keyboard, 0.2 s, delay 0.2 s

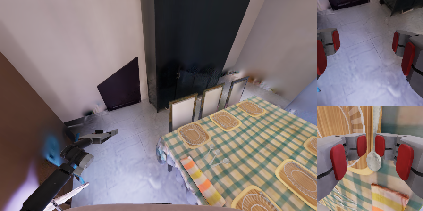R 477 869 -10, 35 89 30, -80 45 -40, 21. L -415 759 539, -1 68 74, 100 0 2, 106. Base. Camera 892, 0 66 76, 100 0 0

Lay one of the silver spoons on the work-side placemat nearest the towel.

R> d2 r7 s5 k1 e1 z38
